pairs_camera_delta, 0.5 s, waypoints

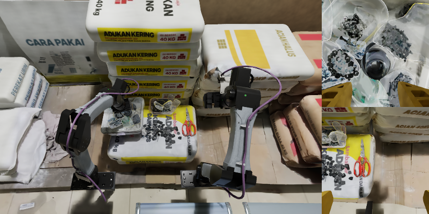R 250 -25 766, -1 1 100, 100 -2 1, 93. L -206 11 1017, 8 26 96, 98 -22 -2, 45. Camera 1036, 2 -48 -88

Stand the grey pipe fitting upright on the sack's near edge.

L: position x=+2 y=+5 z=+4 rotation rx=-0.8 ry=+0.5 rz=-0.2 grip=-1
